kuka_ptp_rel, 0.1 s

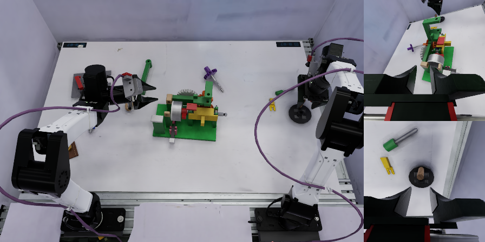R joints -18 117 92 -50 -4 -12, 400 -433 69, 25 -2 -97, -10 -99 -1, 49. L joints -8 89 50 16 65 41, 371 114 193, 27 -95 -17, -92 -20 -32, 34. Camera -155 3 955, 48 2 -88, 0 -100 -2

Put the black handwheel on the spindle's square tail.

R: PTP_REL {A1 0.17, A2 0.55, A3 -0.47, A4 0.30, A5 0.06, A6 0.09}
R: GRIP(48.6)
L: GRIP(34.9)
